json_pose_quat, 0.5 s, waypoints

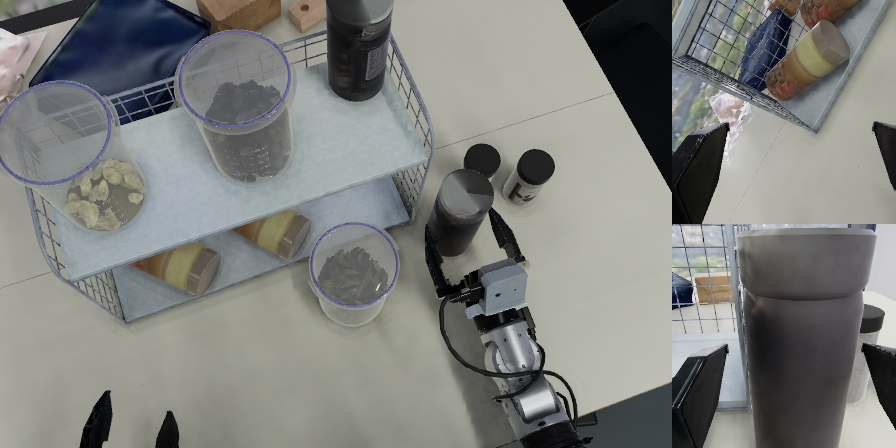R 340 -226 86, 100 -2 8, -2 -100 -1, 75. L 246 187 117, 92 -32 -21, -35 -49 -80, 79. Camera 128 7 846, 32 -11 -94, -32 -95 0
{"right": {"position": [0.340, -0.226, 0.086], "rotation": [0.006, 0.678, -0.010, 0.735], "gripper": 0.075}, "left": {"position": [0.246, 0.187, 0.117], "rotation": [0.192, -0.623, 0.468, -0.597], "gripper": 0.079}}

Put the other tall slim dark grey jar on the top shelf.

{"right": {"position": [0.351, -0.229, 0.084], "rotation": [0.010, 0.684, -0.011, 0.729], "gripper": 0.076}, "left": {"rotation": [0.191, -0.624, 0.468, -0.596], "gripper": 0.080}}
